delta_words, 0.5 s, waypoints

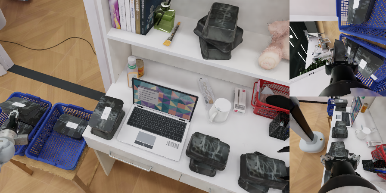R 502 856 275, -46 87 17, 30 -3 95, 102. L -657 1026 610, -20 41 89, -16 88 -44, 46. Camera 1003, 0 82 57, 100 0 0

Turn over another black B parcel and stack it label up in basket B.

R right 33 down 5 near 12 tipnear 2 tipright 2 open 1 L left 18 down 27 away 3 tipaway 0 close 45
